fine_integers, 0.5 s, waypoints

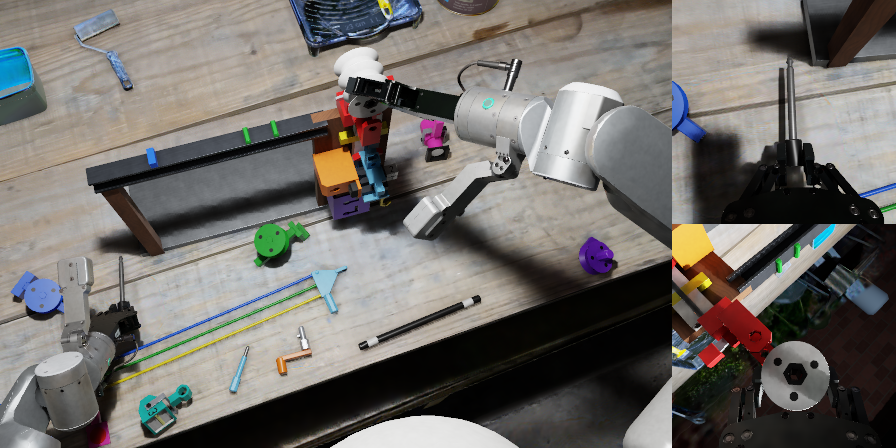R 508 -143 450, 72 48 -51, 3 70 71, 56. L 490 292 51, 62 -13 -78, -14 -99 5, 15. Camera 119 34 1067, 37 -12 -92, -31 -95 0
50825,-14336,44960,4188,22036,9045,5579,48969,29166,5050,28711,-1848,10093,1505

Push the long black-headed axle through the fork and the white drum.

50822,-14343,44954,4198,22039,9020,1510,46041,24719,8561,26678,-307,9506,0
